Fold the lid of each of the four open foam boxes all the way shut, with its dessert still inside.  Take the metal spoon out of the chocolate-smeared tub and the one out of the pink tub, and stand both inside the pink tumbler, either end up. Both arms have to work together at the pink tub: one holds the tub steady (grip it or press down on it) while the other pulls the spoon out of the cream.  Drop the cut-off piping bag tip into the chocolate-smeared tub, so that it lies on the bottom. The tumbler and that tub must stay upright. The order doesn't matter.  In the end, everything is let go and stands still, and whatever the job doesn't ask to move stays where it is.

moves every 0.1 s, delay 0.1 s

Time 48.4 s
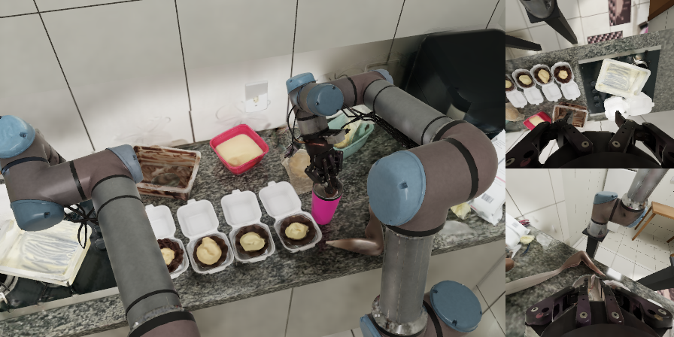C551 R558759444532580449426487434024 L397715413498594534400500495087

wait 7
R498493503
R497487505
R492474512
R487463517
R476466528504502498495
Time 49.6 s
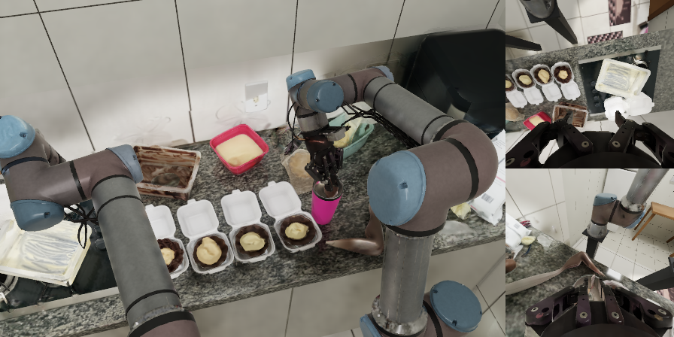C551 R558756445532580449426487434024 L397715413498594534400500495087

R465473537509505497495
R451486550514509495489
R439498559519511494489
R431506566522513493486
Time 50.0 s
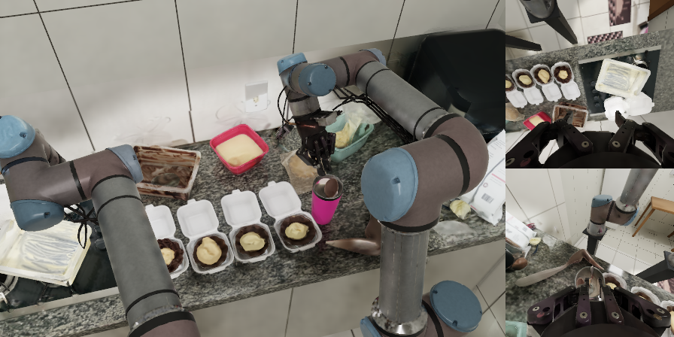C551 R550749454532582453424493436020 L397715413498594534400500495087

R425511570524514493487
R426522568525514493485
R427531564525515493487
R436550549519511495492
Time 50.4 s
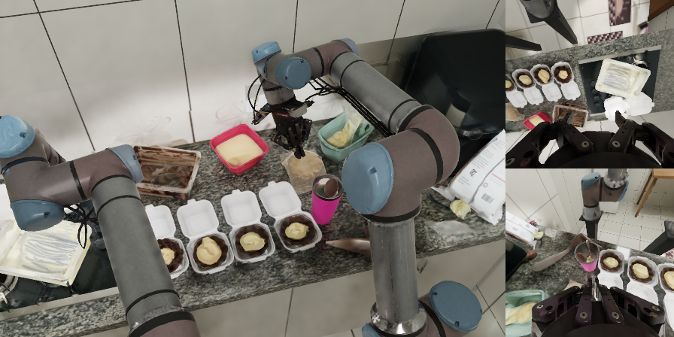C551 R534751470533588465417509445007 L397715413498594534400500495087

R445567534513508496494
R457577518507505498500
R467583507504502499500
R477572501
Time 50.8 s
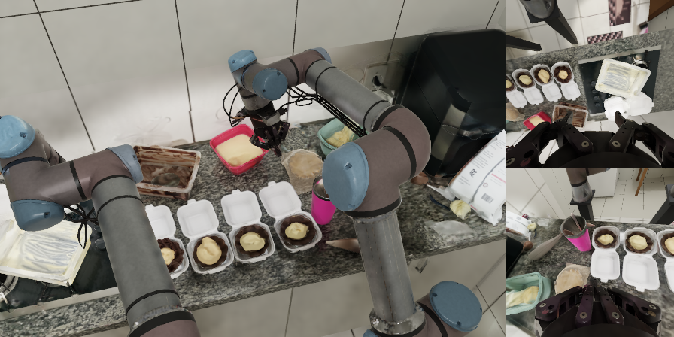C551 R520765480534591475414519453000 L397715413498594534400500495087

R484560497
R490541496
R494526496
R497515497
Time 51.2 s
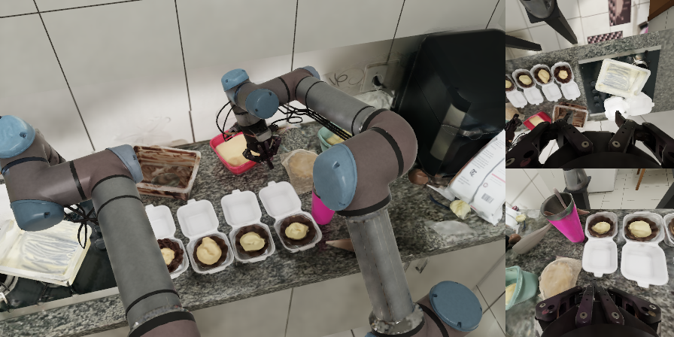C551 R516780480534591476414520454000 L397715413498594534400500495087

R498509498
R499506498
R499504498
R499503498
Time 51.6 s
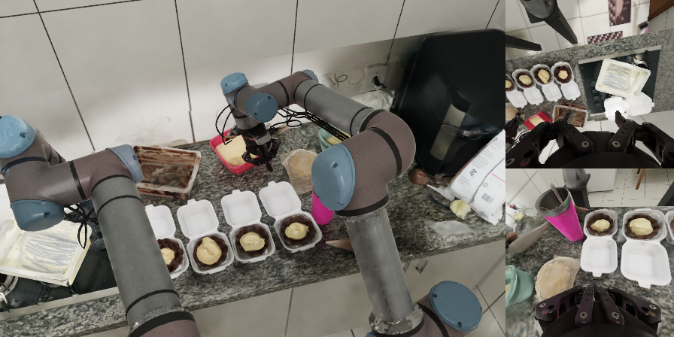C551 R515782480534591476414520454000 L397715413498594534400500495087

R499502499
hold
hold
hold
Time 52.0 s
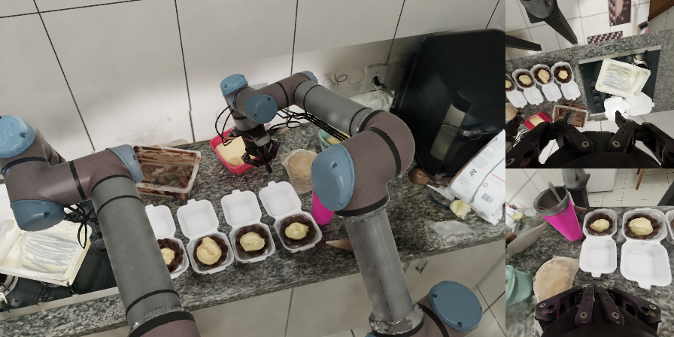C551 R515783479534591475414520454000 L397715413498594534400500495087

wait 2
R500505500
R500511499
R500525498
R501538496
R502542494500501500500
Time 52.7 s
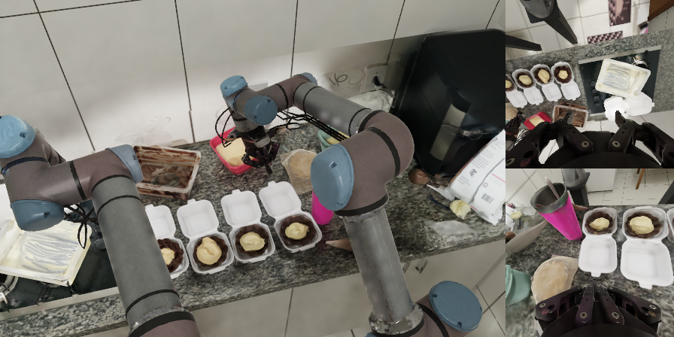C551 R515785479534591476414520454000 L397715413498594534400500495087

R503542492
R504535489
R505528488
R504515489
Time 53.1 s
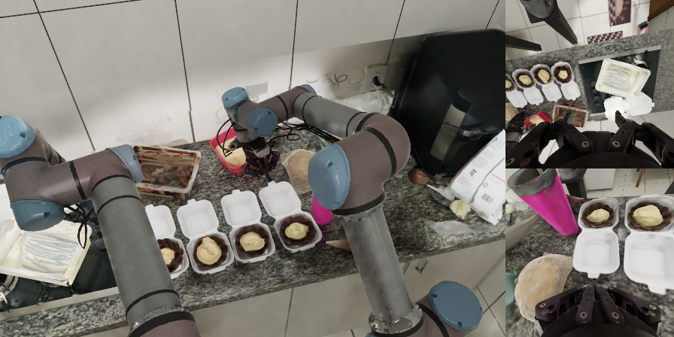C551 R516794478534591475413520454000 L397715413498594534400500495087

R503503492
R502490495
R501479497
R502467496
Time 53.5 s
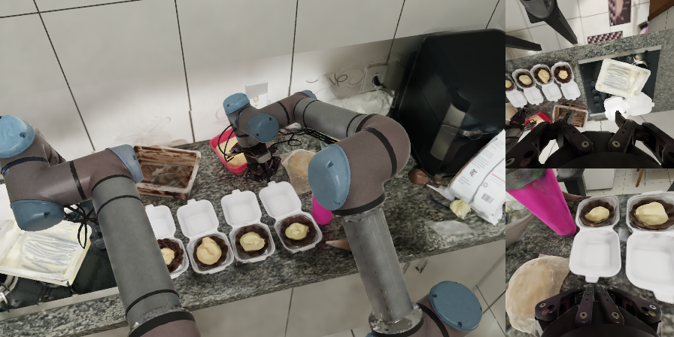C551 R516796476534591475413520455000 L397715413498594534400500495087

R502458495
R504448490
R506441485
R510437475
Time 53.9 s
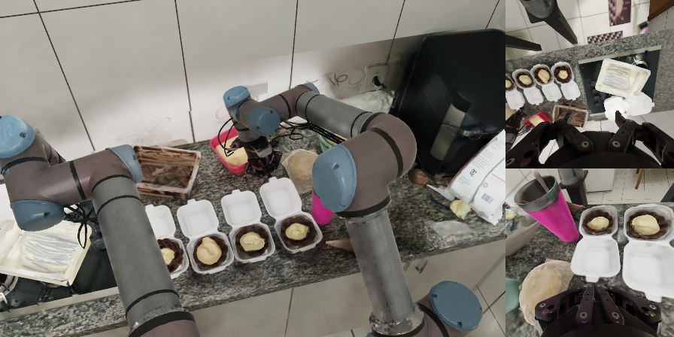C551 R517788474534591475413520454000 L397715413498594534400500495087

R514435467
R519440455
R523446446
R526454438
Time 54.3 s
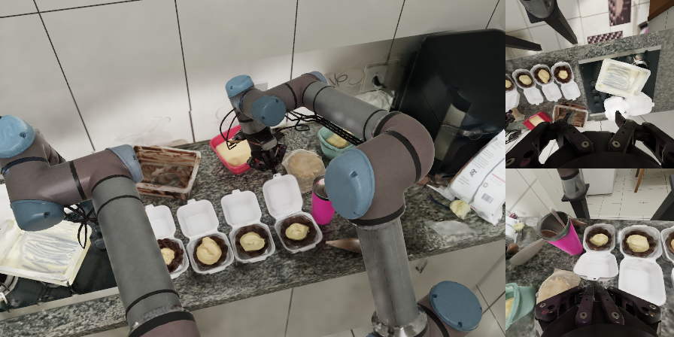C551 R521771466534591475413520455000 L397715413498594534400500495087

R528461433
R530471429
R531479427
R531492425
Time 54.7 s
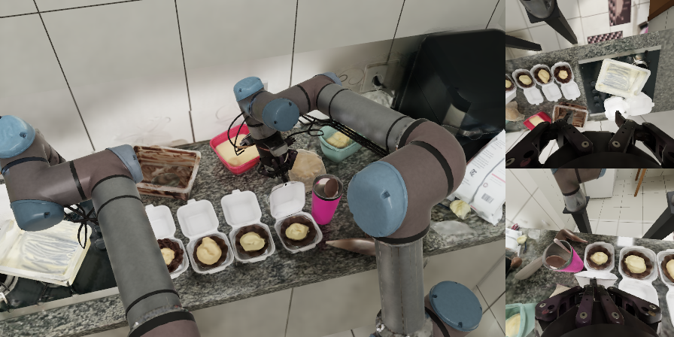C551 R526763452534591475413520455000 L397715413498594534400500495087

R531502425
R530517428
R530528430
R527539438
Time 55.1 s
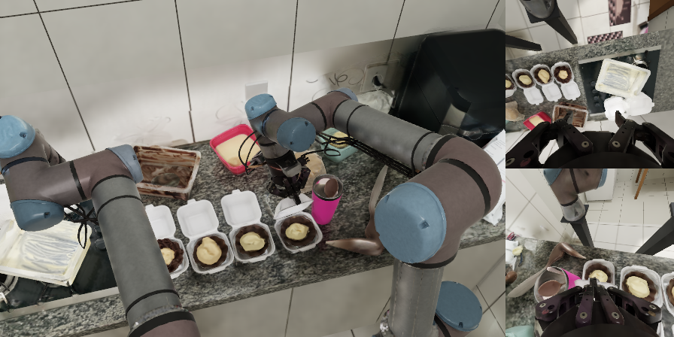C551 R534764432534591475413520455000 L397715413498594534400500495087

R524547444
R519550456
R515550465
R511544474
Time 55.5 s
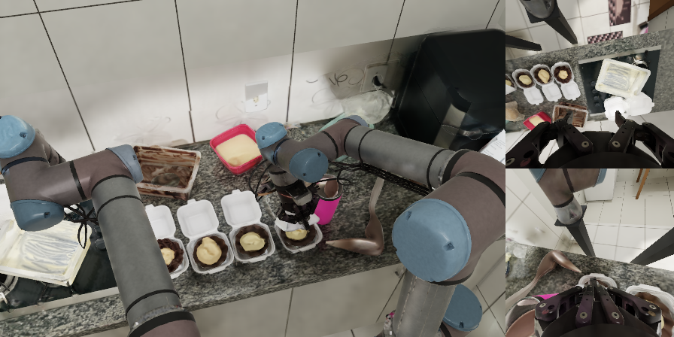C551 R539773421534591475413520455000 L397715413498594534400500495087

R509538480
R506519487
R504503491
R501481497
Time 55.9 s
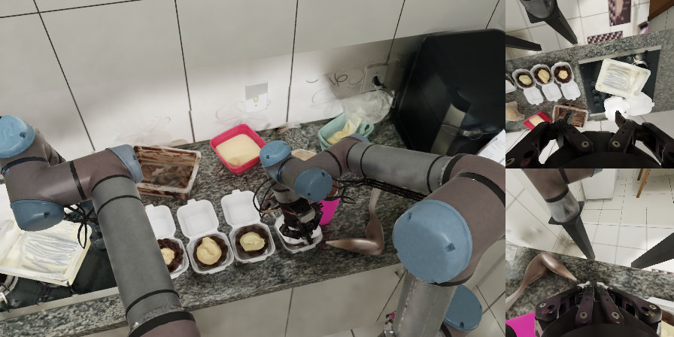C551 R541782415534591475413520455000 L397715413498594534400500495087

R499465502
R493466517
R487471532
R486491535
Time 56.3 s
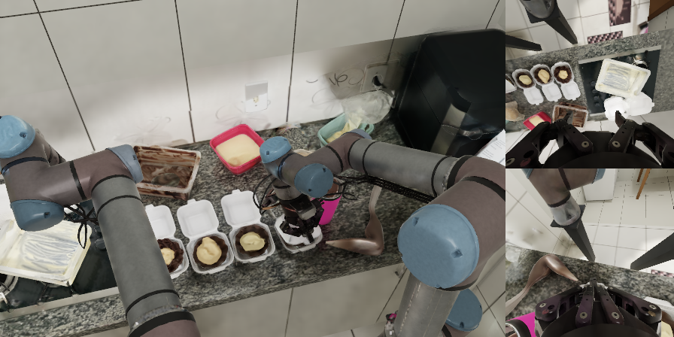C551 R541776416534591475413520455000 L397715413498594534400500495087

R487509535
R490523526
R494531518
R497529511
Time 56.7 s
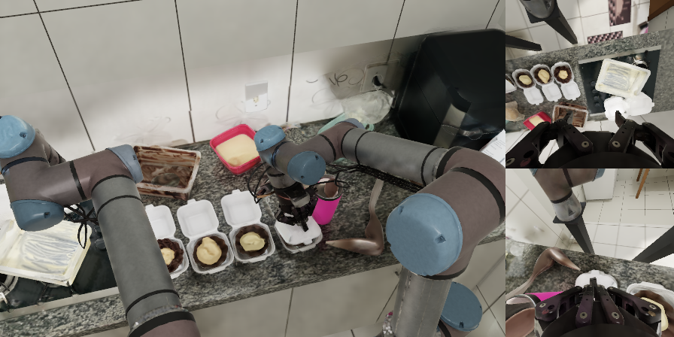C551 R538776424534591475413520455000 L397715413498594534400500495087

R499524506
R500517502
R501510501
R501506500
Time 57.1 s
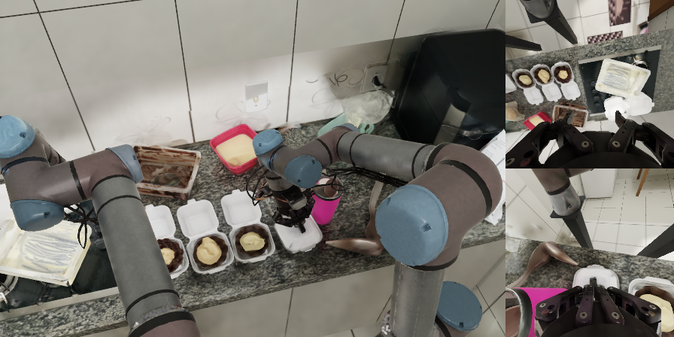C551 R537782426533591475413520455000 L397715413498594534400500495087

R501503500
R501502500
R501502500
R501502500
R501502500
R501502500
R501502500
R496496501
R492489501
R485483505499502500500
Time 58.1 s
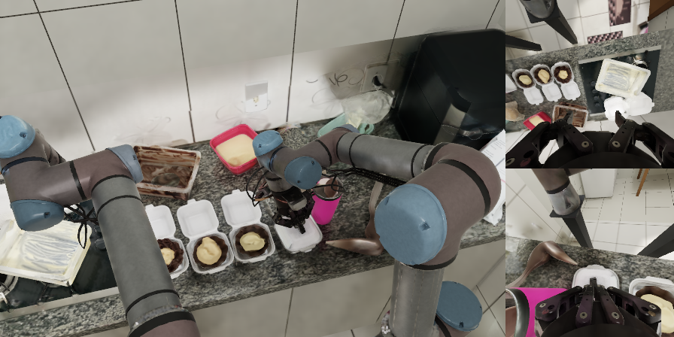C551 R537783426533591475413520455000 L397715413498594534400500495087

R479477507499504500500
R476479512498518502500
R474483516497531504500
R472488523495547507500
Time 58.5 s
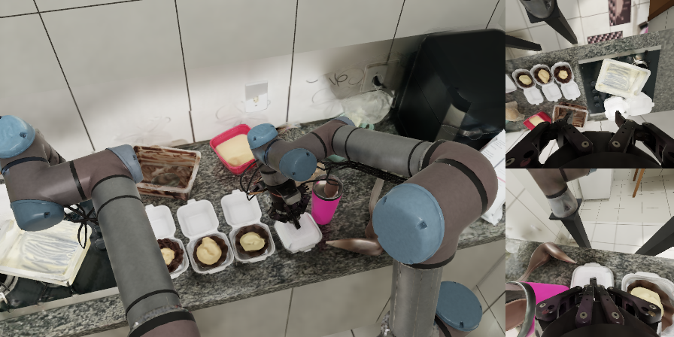C551 R531778428531591472410518461000 L397715413498594534400500495087

R471492530494560508500
R469495535493568509500
R467496538492573510500
R466496541492575510500
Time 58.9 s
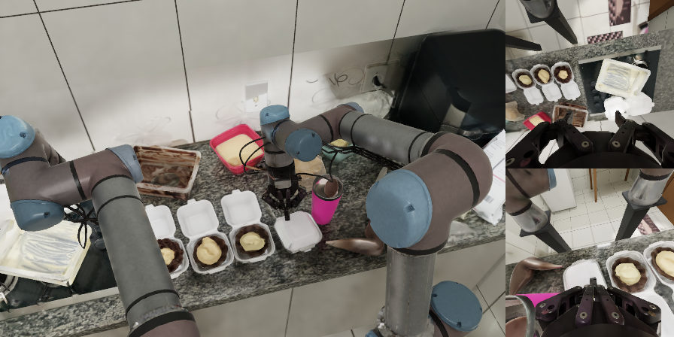C551 R525776433510591459401512502000 L397715413498594534400500495087

R466496542492576511500
R467497542491576511500
R468496542492576511500
R473497538492568510500
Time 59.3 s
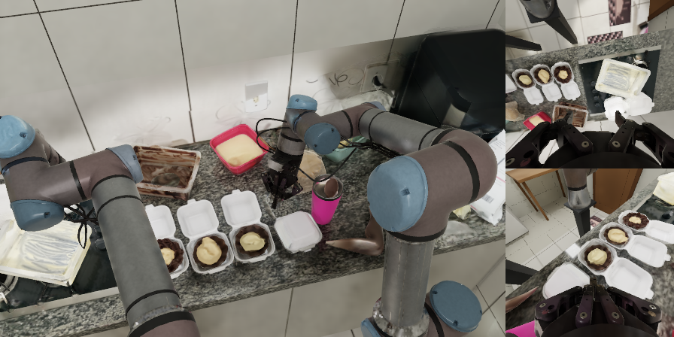C551 R517776443475588458420506560000 L397715413498594534400500495087

R479499534493560509500
R486508536495543507500
R491516540497527505500
R496520538498515503500
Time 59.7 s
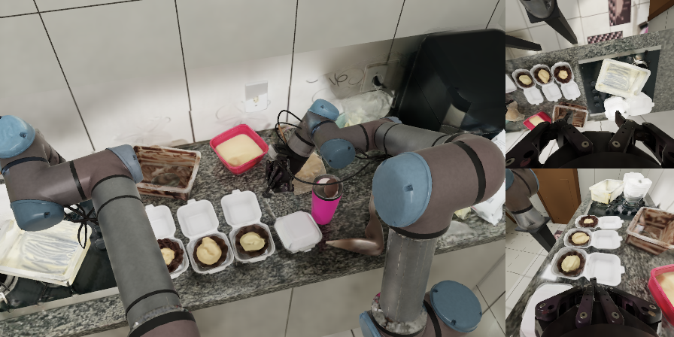C551 R510776454450583474462506592000 L397715413498594534400500495087

R499523535499507501500
R500517526500504500500
R500511517
R501506510
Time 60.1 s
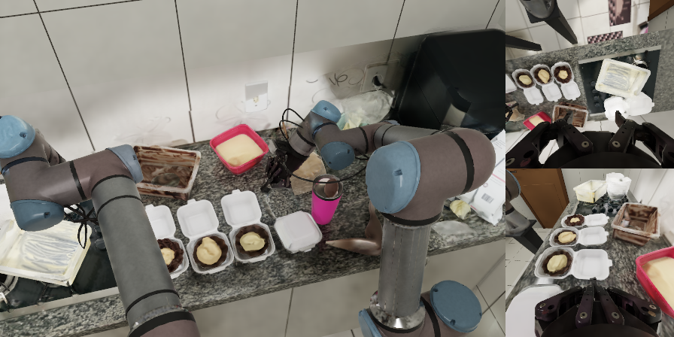C551 R510781461447582476467506594000 L397715413498594534400500495087

R501503506
R501501503
R501501502
hold
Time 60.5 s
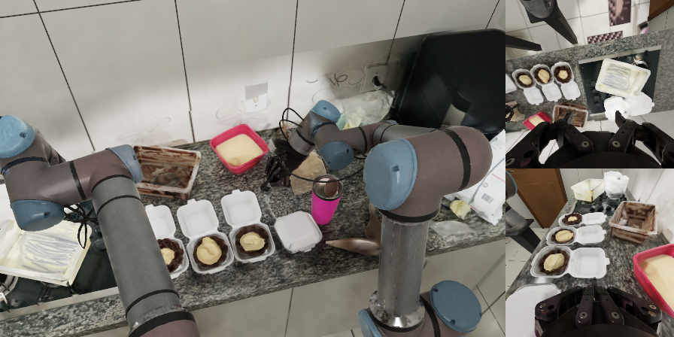C551 R510782462447582477468506595000 L397715413498594534400500495087

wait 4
R499506499
R498513499
R496528499
R494541499
R490542498
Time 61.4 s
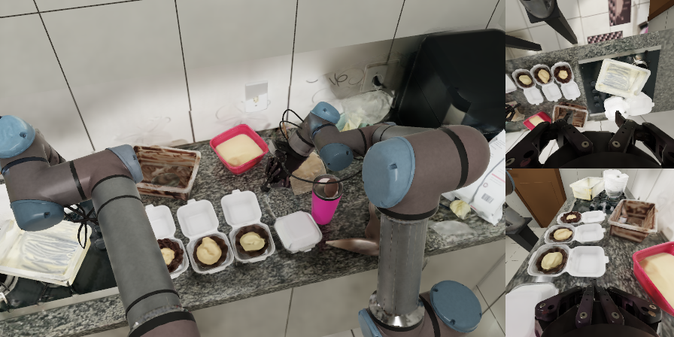C551 R510786463447582478468506595000 L397715413498594534400500495087

R488540497
R486532495
R485525495
R488511495
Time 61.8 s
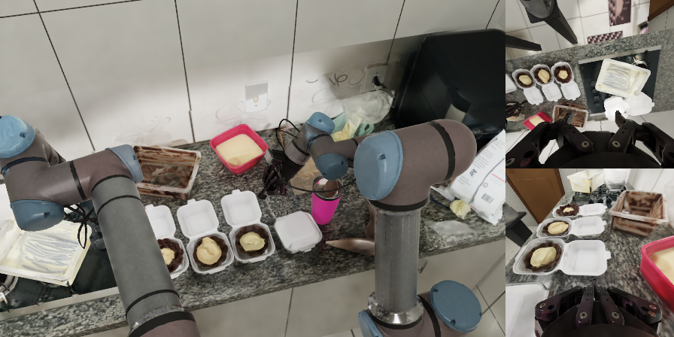C551 R507794463448582478468506595000 L397715413498594534400500495087

R491500496
R495488497
R497479498
R499466494
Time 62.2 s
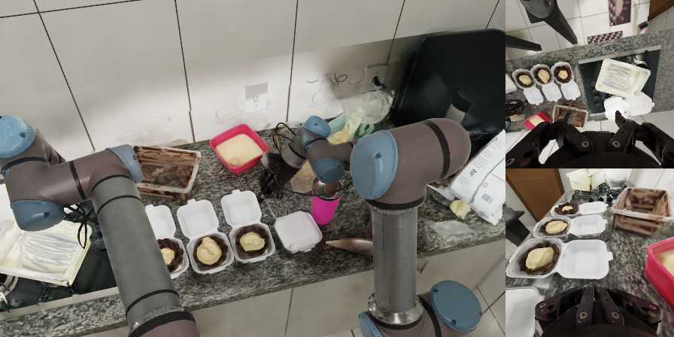C551 R505796462448582477468506595000 L397715413498594534400500495087

R500457491
R502449481
R505444472
R508445458
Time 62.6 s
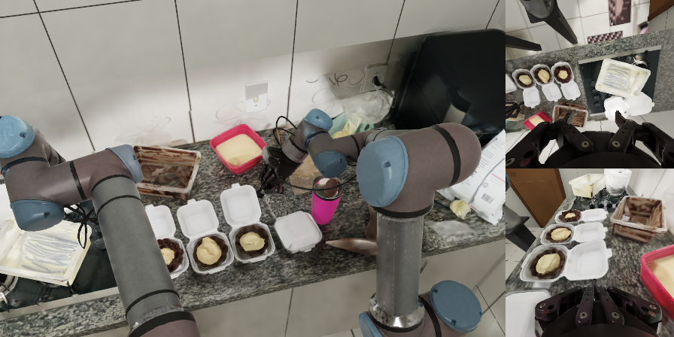C551 R506787460448582477468506595000 L397715413498594534400500495087

R510447445
R507456434
R504465426
R493481425
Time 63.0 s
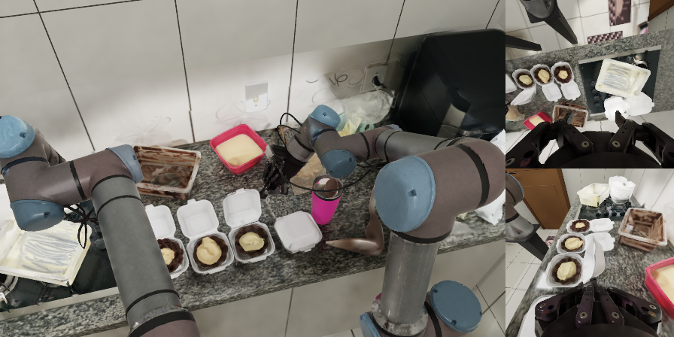C551 R508774449448582478468506595000 L397715413498594534400500495087

R483495425
R479512433
R479524440
R484531454
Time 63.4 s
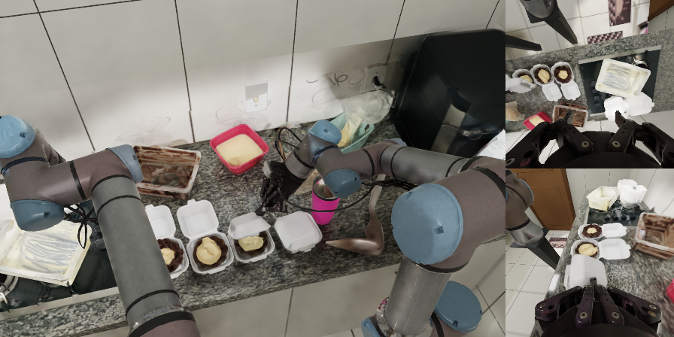C551 R505772432448582477468506595000 L397715413498594534400500495087

R489535465
R493530477
R496524485
R498516491
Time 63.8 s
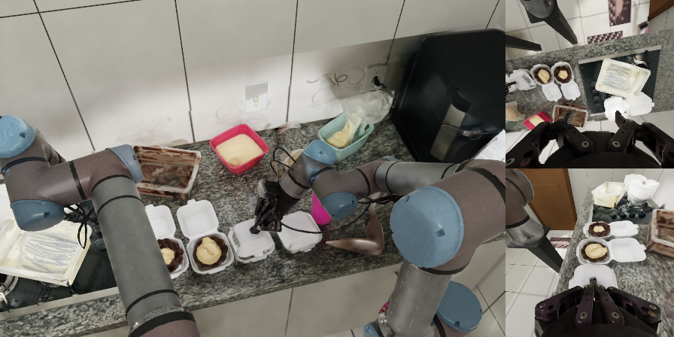C551 R502779423447582478468506595000 L397715413498594534400500495087

R499510494
R499505496
R499503497
R500502498
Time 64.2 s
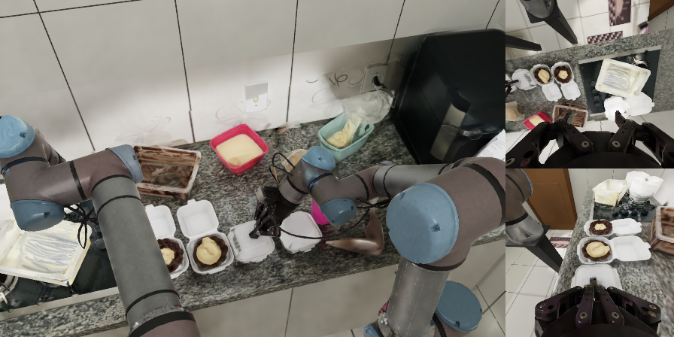C551 R501782421447582478469506595000 L397715413498594534400500495087

R500501498
R500501498
R500501498
R500501498
R500501498
R500494500
R499488502
R494481509
R488475518501499500500
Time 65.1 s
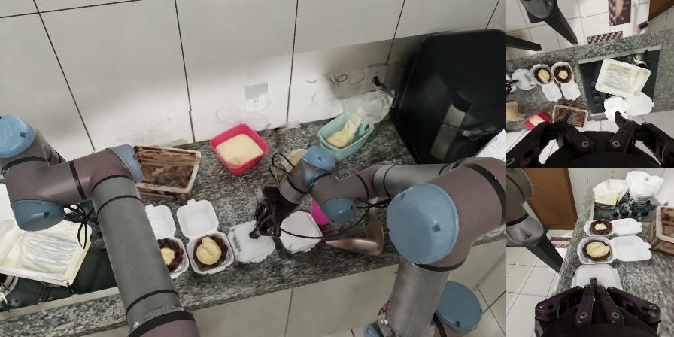C551 R501782421448582477469506595000 L397715413498594534400500495087

R474479534503498500500
R461486546505497499500
R449494559507496498500
R440499569508496497500
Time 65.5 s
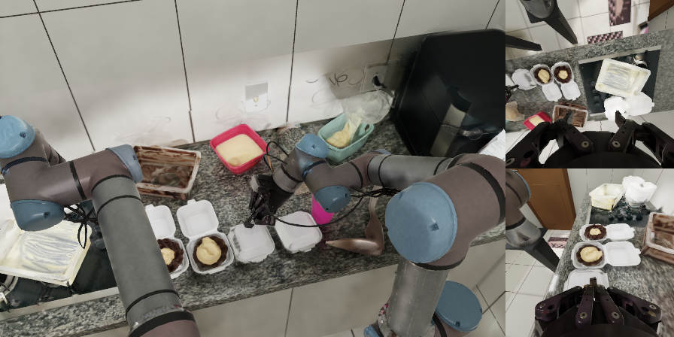C551 R496777429448583478467504594000 L397715413498594534400500495087

R441508571507497497500
R445516571506497498500
R457519558504498498500
R468520546503499499500
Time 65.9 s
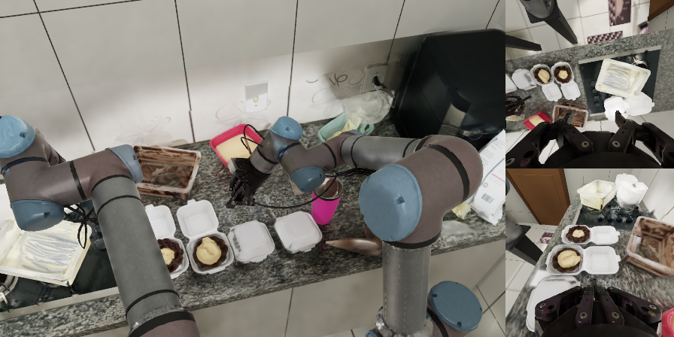C551 R482778447451585482465499594000 L397715413498594534400500495087

R479515530
R488510518
R493506509
R496503504
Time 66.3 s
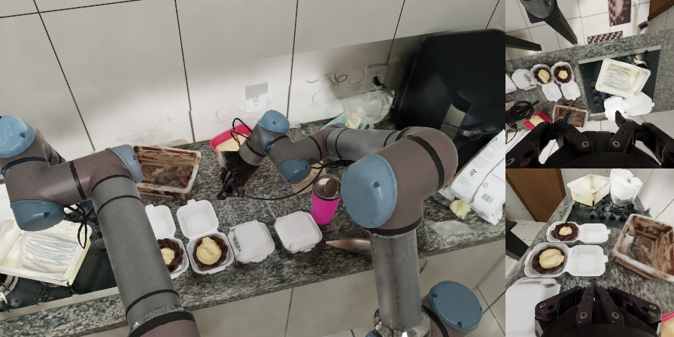C551 R477782454451586483464498593000 L397715413498594534400500495087

R498501501
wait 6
R499507499
R498514499
R495529498
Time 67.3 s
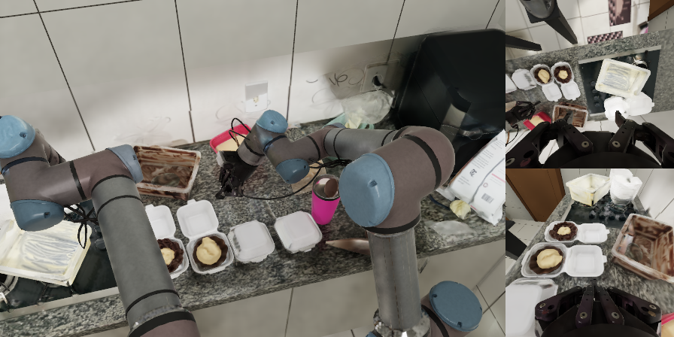C551 R476783455451586484464497593000 L397715413498594534400500495087

R493542496
R491543495
R489540494
R488532494
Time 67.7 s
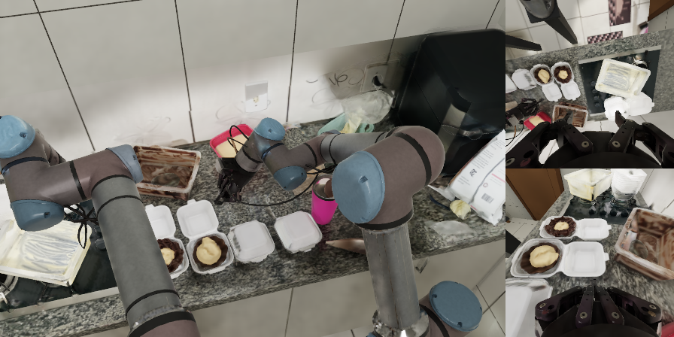C551 R475790454451586484464497593000 L397715413498594534400500495087

R487526493
R490513495
R493501497
R496489498
